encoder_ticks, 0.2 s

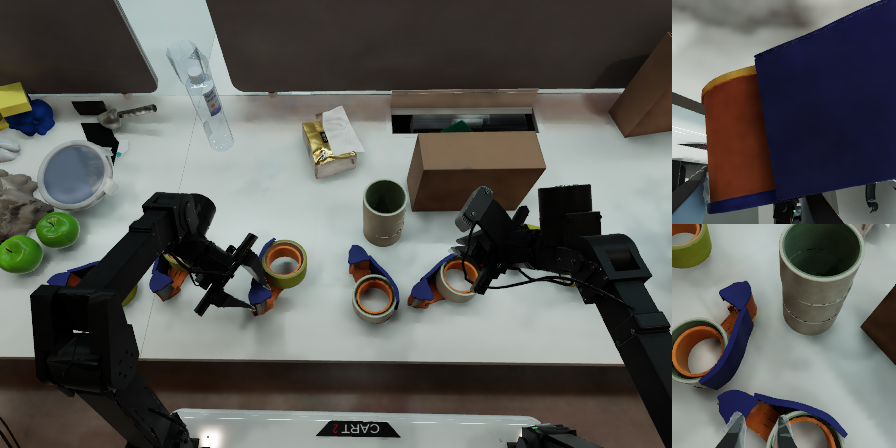R joints 6 75 67 -51 -32 -39, 309 -180 208, 39 58 -72, 82 -58 -2, 16. L joints -4 103 74 -75 37 -55, 264 176 90, -27 -59 -76, 85 -51 10, 40. Camera -2 5 852, 48 3 -88, 2 -100 -3
2112,2903,2816,1469,1688,1602,16,2008,3221,2890,1194,2470,1420,40

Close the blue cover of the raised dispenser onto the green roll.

2112,2903,2816,1469,1688,1601,14,2031,3281,2900,1199,2485,1556,0
